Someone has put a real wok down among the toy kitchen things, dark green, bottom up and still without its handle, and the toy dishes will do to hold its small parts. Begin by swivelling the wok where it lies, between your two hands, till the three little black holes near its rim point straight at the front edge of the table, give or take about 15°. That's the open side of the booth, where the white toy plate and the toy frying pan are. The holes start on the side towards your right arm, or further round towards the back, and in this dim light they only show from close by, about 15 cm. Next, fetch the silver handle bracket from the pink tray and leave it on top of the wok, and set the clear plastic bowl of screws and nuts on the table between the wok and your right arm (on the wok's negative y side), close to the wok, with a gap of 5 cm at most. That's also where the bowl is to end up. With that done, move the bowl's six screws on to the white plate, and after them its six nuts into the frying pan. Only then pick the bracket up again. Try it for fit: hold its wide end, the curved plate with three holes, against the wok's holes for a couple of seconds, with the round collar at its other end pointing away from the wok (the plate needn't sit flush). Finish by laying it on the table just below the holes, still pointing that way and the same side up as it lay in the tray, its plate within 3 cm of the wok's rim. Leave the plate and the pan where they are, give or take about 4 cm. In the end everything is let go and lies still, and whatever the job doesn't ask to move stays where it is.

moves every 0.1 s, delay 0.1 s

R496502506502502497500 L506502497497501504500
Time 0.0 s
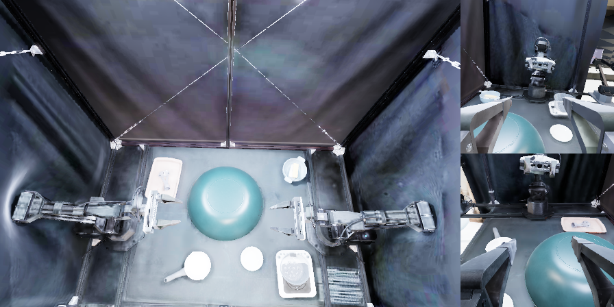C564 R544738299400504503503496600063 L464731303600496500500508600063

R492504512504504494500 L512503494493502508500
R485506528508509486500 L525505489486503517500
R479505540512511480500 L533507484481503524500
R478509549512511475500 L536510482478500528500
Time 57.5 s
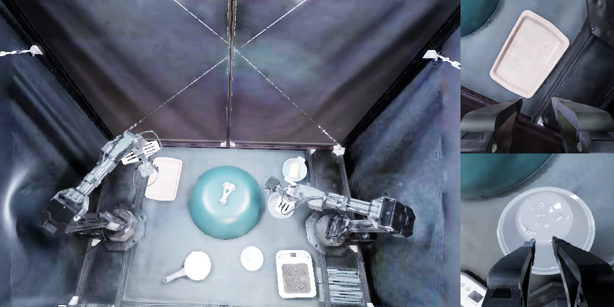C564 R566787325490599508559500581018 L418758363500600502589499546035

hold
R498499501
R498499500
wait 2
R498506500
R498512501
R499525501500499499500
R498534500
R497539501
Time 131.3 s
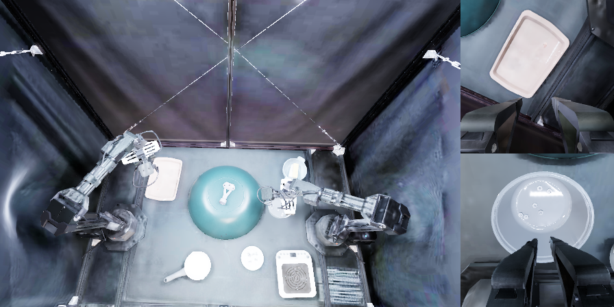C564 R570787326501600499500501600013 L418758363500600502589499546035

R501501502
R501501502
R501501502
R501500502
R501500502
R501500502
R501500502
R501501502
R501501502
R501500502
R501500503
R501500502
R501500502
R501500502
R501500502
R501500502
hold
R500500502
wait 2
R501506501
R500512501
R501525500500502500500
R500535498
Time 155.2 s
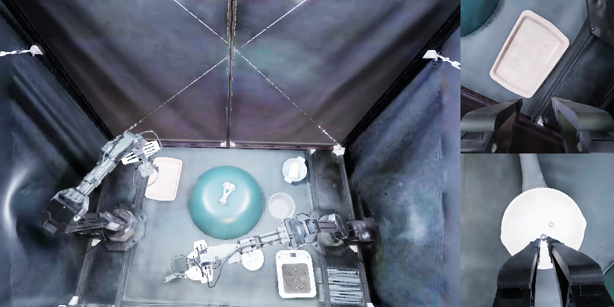C564 R474795262468595492476500597006 L418758363500600502589499546035

R488514494499500504500
R491504495499500505500
R493498495499500505500
R496498496499500503500
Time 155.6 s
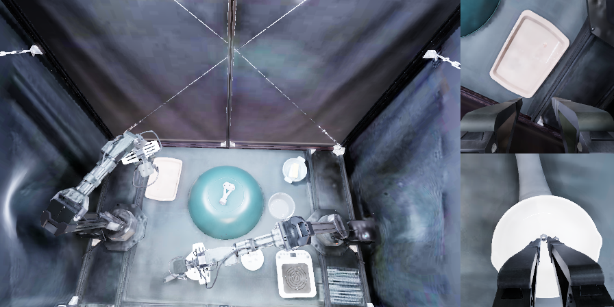C564 R472804261467594492475500597006 L418758363500600502589499546035

R497499496
R497495497499500503514
R498493496500500502505
R498492496
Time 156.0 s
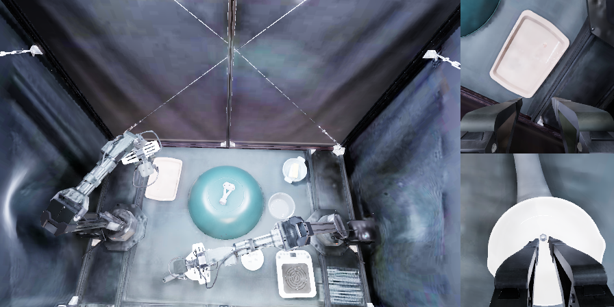C564 R471805261466594492475500597011 L418758363500600502589499546035

R499494498
R499494497
R499493498
R498493498
R499493498
R499493498
R498493498
R499493498
R499493497
R498493498
R499493498
R501485499
R504478499
R511460501
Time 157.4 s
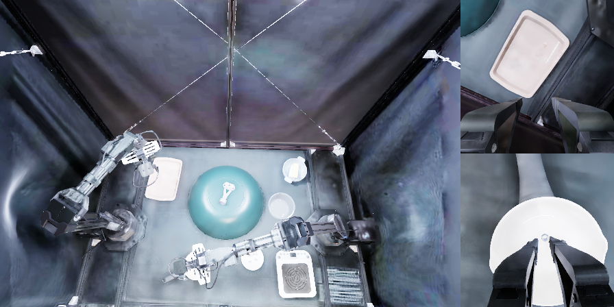C564 R471805261466594492475500597011 L418758363500600502589499546035

R517443502
R525435511499506505500
R534438519498512505500
R545452530498520505500
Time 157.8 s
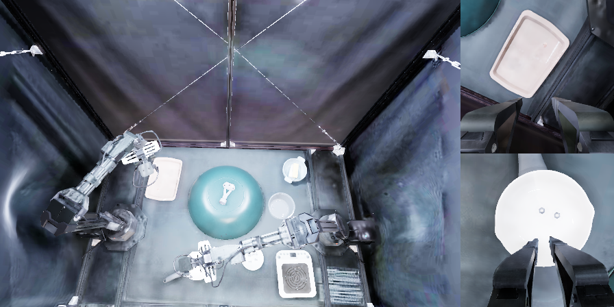C564 R480796264469595494479500598011 L418758363500600502589499546035

R552463540498525504500
R556470547498528504500
R558473548498528503500
R559476548498528503500
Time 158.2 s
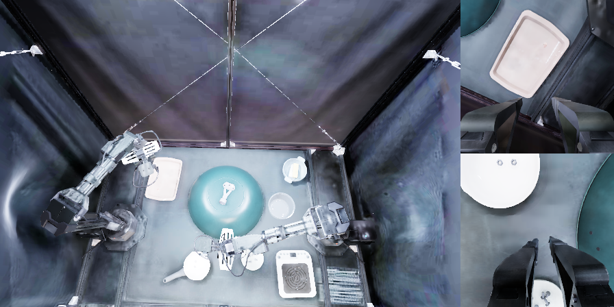C564 R500789277469595502511501599011 L418758363500600502589499546035

R560477547499527503500
R560480547499527502500
R560481547499527502500
R560483548499528501500
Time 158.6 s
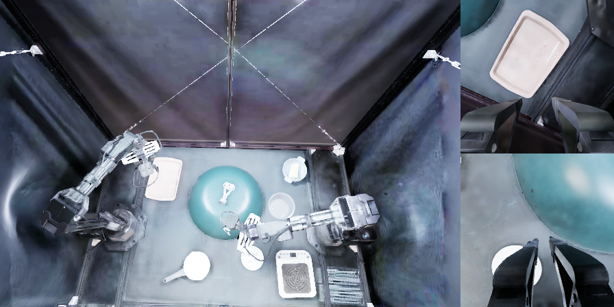C564 R522784293472595511544503590011 L418758363500600502589499546035

R561485548499529501500
R561486547499528501500
R562487548499528500500
R562489547499528500500
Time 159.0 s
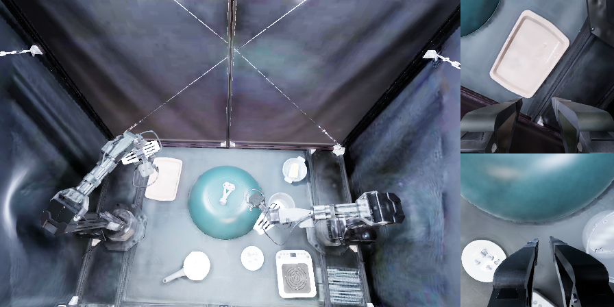C564 R544780309478596518572504569011 L418758363500600502589499546035

R562491546499529500500
R545505532499521500500
R528518520500513500500
R511526507500505500500
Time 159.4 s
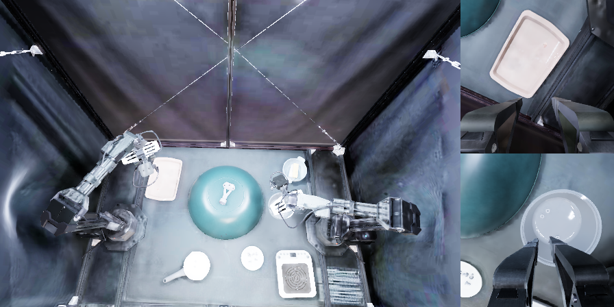C564 R563780323485596522589503545011 L418758363500600502589499546035

R504525504
R501516503
R500507502
R500502502
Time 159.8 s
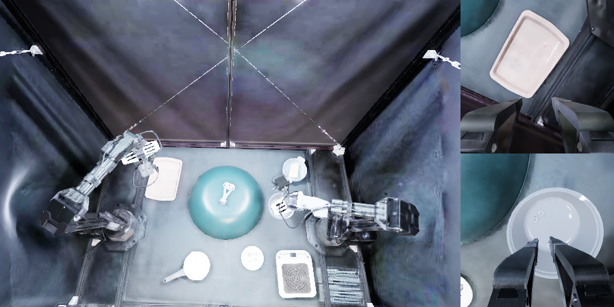C564 R565786323485596522590504542011 L418758363500600502589499546035

hold
R500501502
R500501502
R501500502
R501500502
R501501502
R500500502
hold
R501501502
hold
R500500502
R500500502
R501501502
R500500502
R500500502
hold
R500500502
R500500502
R500500502
hold
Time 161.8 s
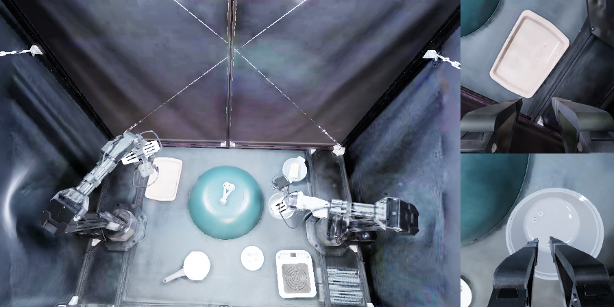C564 R565787324486596522591504542011 L418758363500600502589499546035

hold
hold
hold
R499506502
R498512502
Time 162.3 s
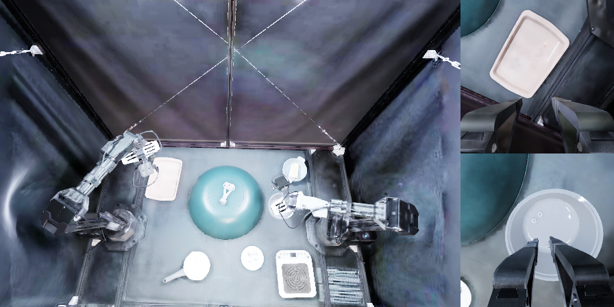C564 R564787324486596523591503542011 L418758363500600502589499546035

R497525504
R495535505
R495538507
R495537507
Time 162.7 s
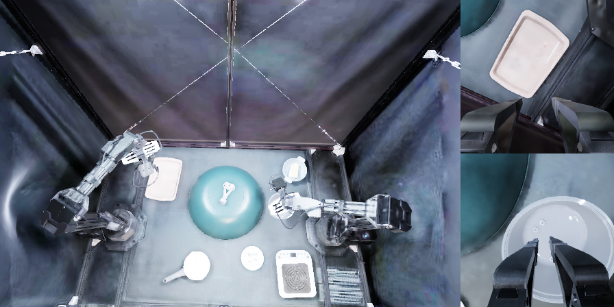C564 R563796326486596523591504542011 L418758363500600502589499546035

R498527506
R499517504
R501510502
R501508501
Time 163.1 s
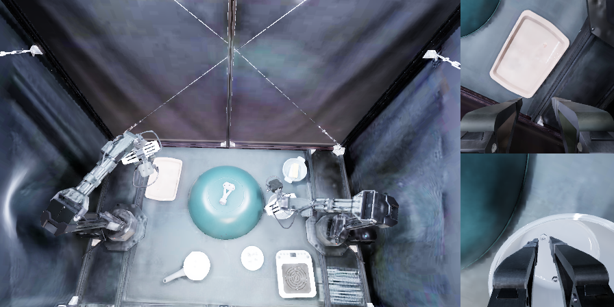C564 R561805328485596523591504542011 L418758363500600502589499546035

R502505500
R502503500
R503503500
R504503500
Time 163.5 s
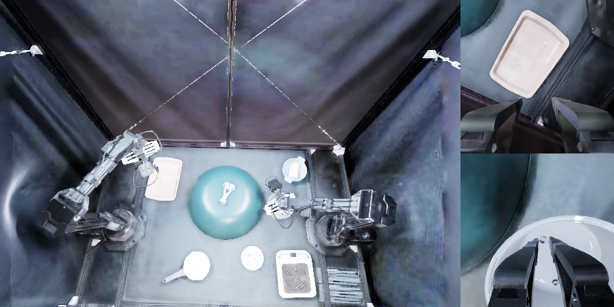C564 R560806328484596524591504542011 L418758363500600502589499546035

R504503500
R504503499
R504503499
R504503499
R504503499
R504503499500501499495
R504503499500501499495
R505503499499500499495
R506503498
R506504498
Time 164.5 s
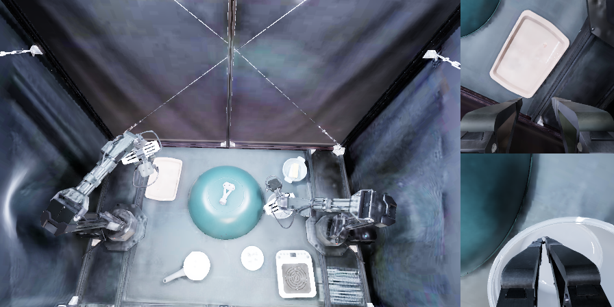C564 R560805329483596524591505541001 L418758363500600502589499546035

R507504498
R506504498
R506504497
R506503498
R506503498
R506504498
R506503498
R506504498
R506504498
R506504497
R506504498
R506503498
R507504497
R506504498
R506503498
R506503498
R506503498
R506503498500500498515
R506504498499500498515
R505503498499500498510
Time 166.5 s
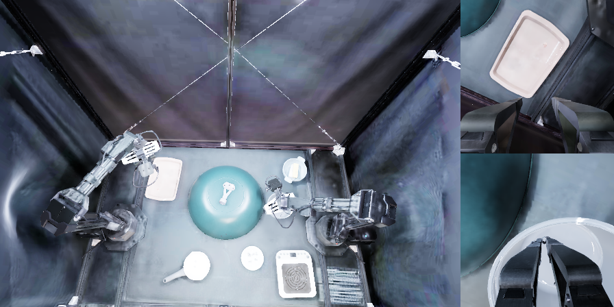C564 R560805329483596524591506541007 L418758363500600502589499546036

R506504497
R506504497
R505503498
R505503497
R505503497
R505503497
R505503497
R504502497
R504502498
R505503498
R505503497
R505503497
R505503497
R505503497
R505503497
R505503498
R505503497
R506499496
R506496495
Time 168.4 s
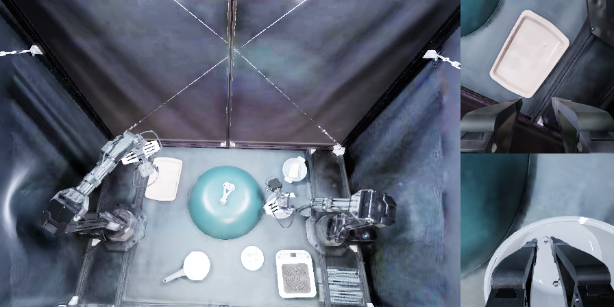C564 R560805329484596524591505541013 L418758363500600502589499546036

R507489494
R506482493
R504492496
R500505499
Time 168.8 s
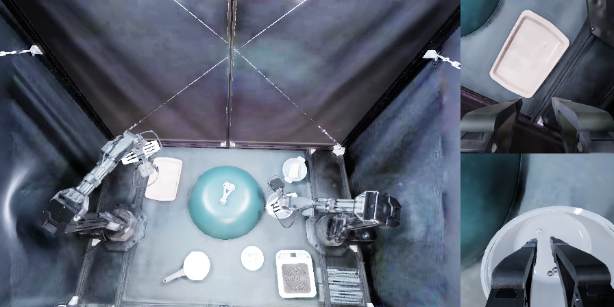C564 R563803328486596523592504539013 L418758363500600502589499546036

R499512501
R500514501
R501508501
R502504500
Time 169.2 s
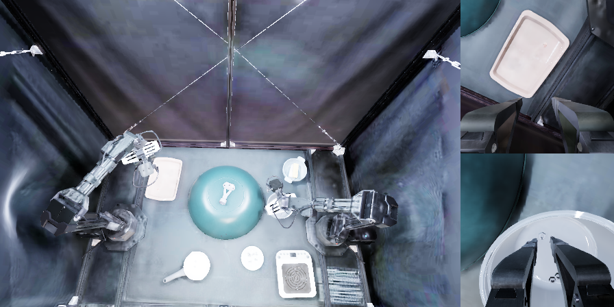C564 R561805328484596523591505541013 L418758363500600502589499546036

R504504499
R504503499
R505503499
R504503499
R505503499
R505503499
R504503498500500499495
R505503499500500499495
